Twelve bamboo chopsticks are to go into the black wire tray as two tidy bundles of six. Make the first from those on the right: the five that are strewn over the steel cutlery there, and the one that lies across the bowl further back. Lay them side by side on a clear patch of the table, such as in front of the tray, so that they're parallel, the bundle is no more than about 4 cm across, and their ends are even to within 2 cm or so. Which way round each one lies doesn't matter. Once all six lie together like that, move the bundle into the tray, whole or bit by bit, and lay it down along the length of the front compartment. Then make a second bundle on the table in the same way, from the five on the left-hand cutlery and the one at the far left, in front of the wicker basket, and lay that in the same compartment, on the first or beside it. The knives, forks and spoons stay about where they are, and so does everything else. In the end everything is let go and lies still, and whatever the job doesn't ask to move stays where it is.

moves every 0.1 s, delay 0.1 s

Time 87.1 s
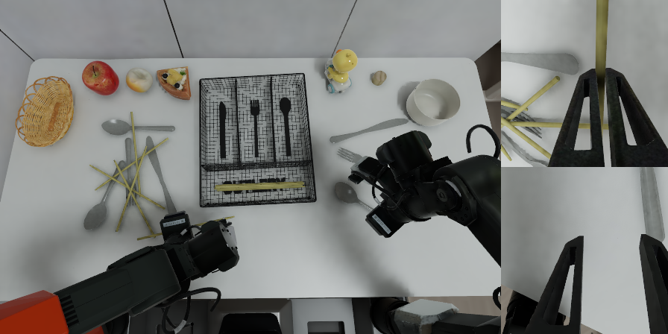C574 R566654270501600500576499564026 L472663264493589545515545412004

L532520500506514501498
L521525499505507502498
L512528498504502502498
L504521498
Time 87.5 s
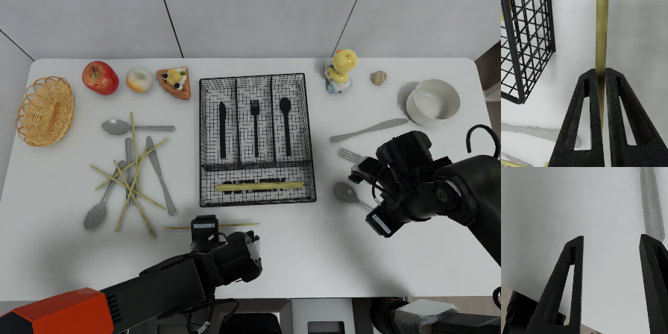C574 R566654270501600500576499564026 L482670265499585552505552415004

L500513498
L500506499500500501514
L500504499500500500512
L500497499500500500508
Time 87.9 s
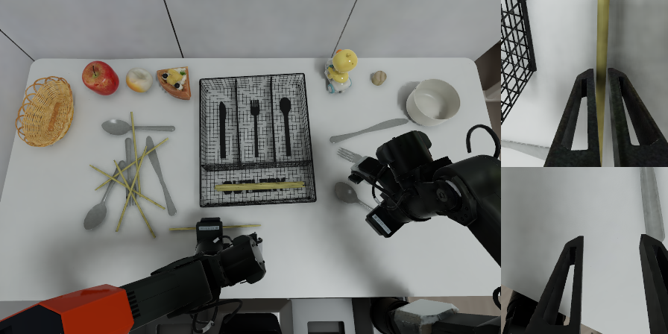C574 R566654270501600500576499564026 L482673264499585552504552415014

L499490499
L499479499496500501500
L502469500493500499500
L503463502492500498500
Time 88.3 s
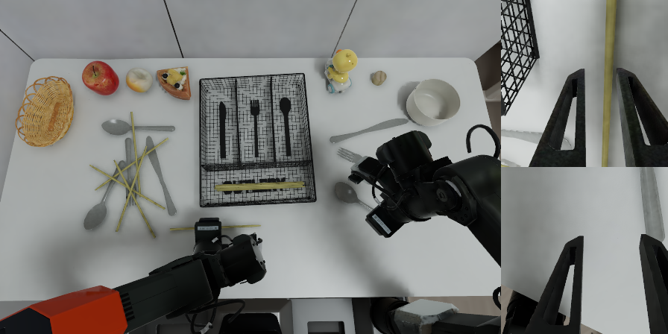C574 R566654270501600500576499564026 L482667263498588547503547412014

L502463503491499499500
L502477503495499499500
L502491503
L500502500
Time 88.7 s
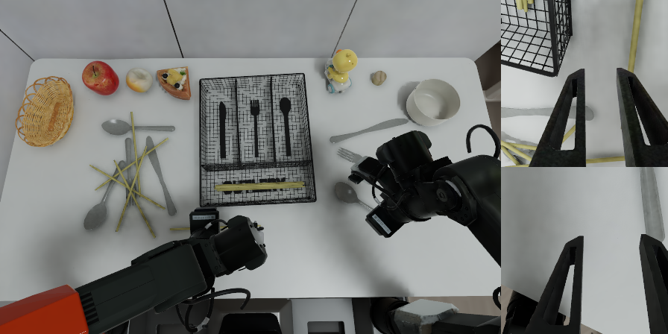C574 R566654270501600500576499564026 L482656264500591540505540409014

L499503500
L500503500
L500503500
L500502499
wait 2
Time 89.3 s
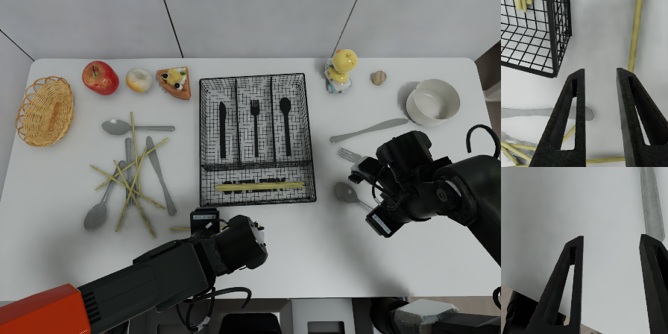C574 R566654270501600500576499564026 L482657264499592540505540409014

hold
L497502501499499500500
L489504506496494499500
L479506513493488498500
L468508520491481497500
L458509521489476496500
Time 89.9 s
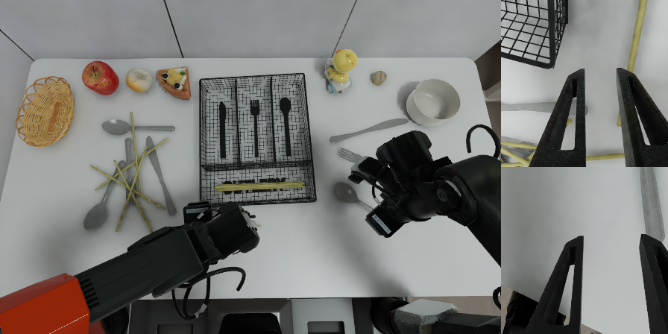C574 R566654270501600500576499564026 L476660267497595531517531407014

L451508521487472495500
L446507518486468493500
L445507515486466492500
L445505510486465490500
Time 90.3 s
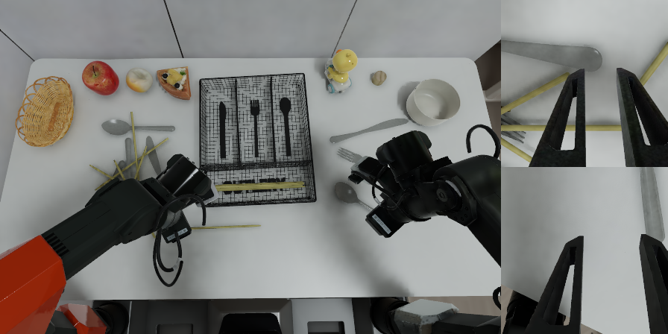C574 R566654270501600500576499564026 L457664273498599510556509418014

L448503506487464489500
L451501502488465489500
L457500500490468489500
L464499498492471490500
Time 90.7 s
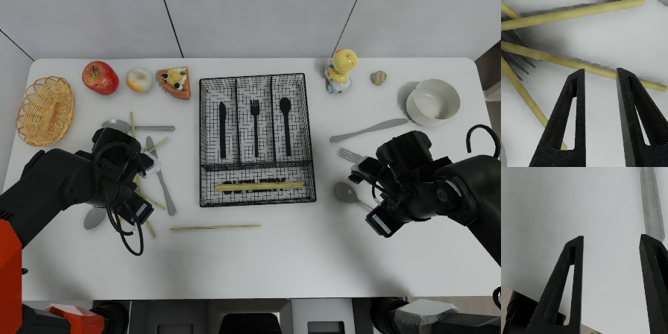C574 R566654270501600500576499564026 L439666274514599494586485451014

L471498498494475492500
L479497497496481494500
L487497498499488496500
L494498499500495498500
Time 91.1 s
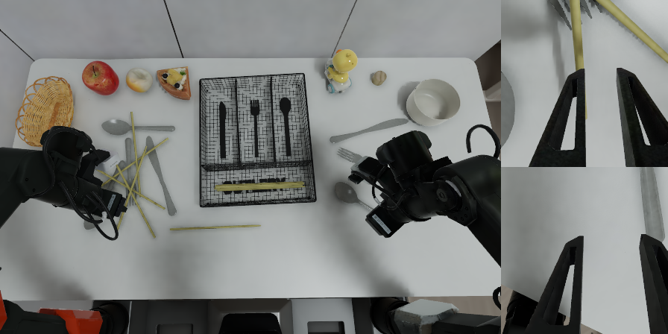C574 R566654270501600500576499564026 L431665273525597493594474477014

L498498500
hold
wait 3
L500506500
L500514500
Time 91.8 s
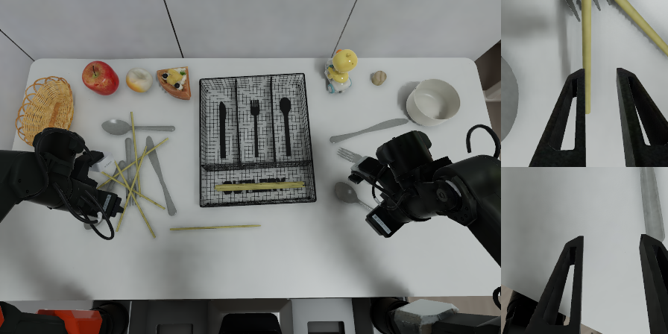C574 R566654270501600500576499564026 L430666273525597494594474478014

L500516499
L500514498
L500511499
L500509500
